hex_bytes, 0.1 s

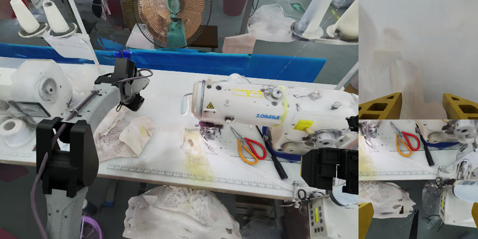R 288 348 144, 7 87 49, 99 -1 -13, 94. L -188 608 546, -4 83 55, 84 33 -44, 38. Camera 670, 0 80 59, 100 0 0

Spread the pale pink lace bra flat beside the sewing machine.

8008008008008008000008057FD7FA80080080098C
